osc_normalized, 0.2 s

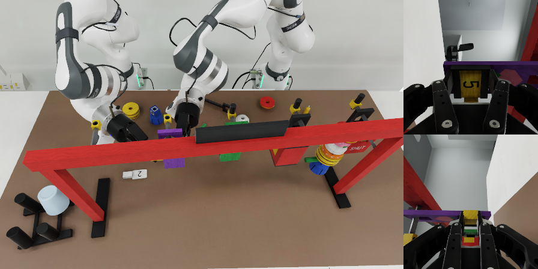R 689 -150 286, 67 74 0, 2 -1 -100, 22. L 685 -83 285, 99 -16 0, 0 0 100, 52. Camera 1047 -42 876, -58 3 -81, 3 100 2

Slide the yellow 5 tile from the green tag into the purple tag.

[0.001, -0.012, 0.005, -0.001, -0.002, -0.009, 0.88, 0.001, 0.003, -0.002, 0.000, 0.000, 0.000, 0.74]
